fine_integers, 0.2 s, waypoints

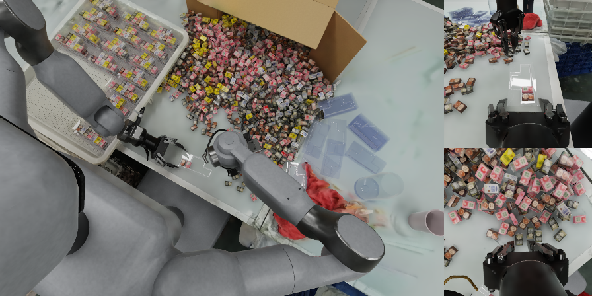R 299 -134 17, 0 0 -100, -60 -80 0, 26. L 239 35 9, 12 -76 -64, -99 -14 -1, 66. Camera 142 -197 1007, 20 12 -97, 51 -86 0
29869,-13400,1698,29768,-9971,25,2579,23898,3512,897,18380,-15938,8697,6595

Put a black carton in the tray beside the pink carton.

29768,-13242,1397,29771,-9979,7,1108,23913,3527,900,18380,-15940,8717,6122
